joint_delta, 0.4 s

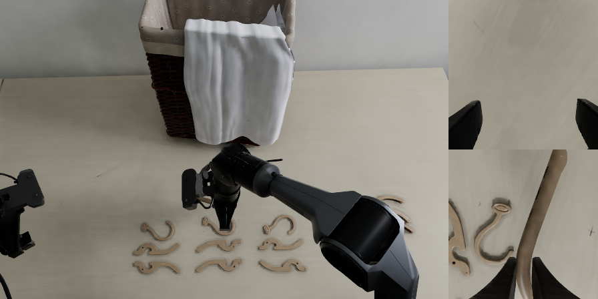R joints 46 118 -84 1 56 -44, 280 0 76, 4 7 -100, 100 -2 4, 13. L joints 30 84 -48 1 58 88, 205 427 124, 2 2 -100, -84 -54 -2, 79. Camera -2 3 855, 48 -1 -88, 0 -100 1

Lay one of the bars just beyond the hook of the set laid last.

R564608324496565528487 L500500500500500500501
